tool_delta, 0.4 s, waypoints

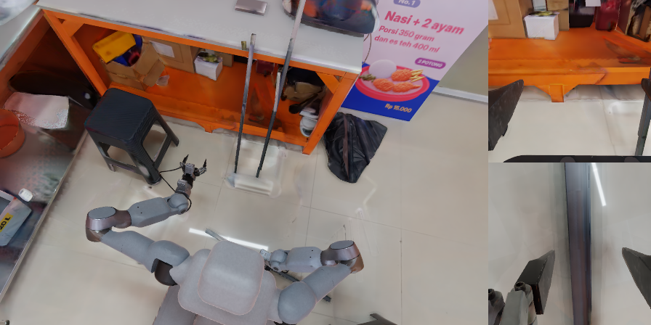R 216 1727 123, -6 100 3, 47 0 88, 61. L -190 1387 639, 22 21 95, 97 0 -22, 99. Camera 1787, 4 91 40, 100 -5 0

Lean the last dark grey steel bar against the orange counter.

R500495529500500500494 L500499500500500500501
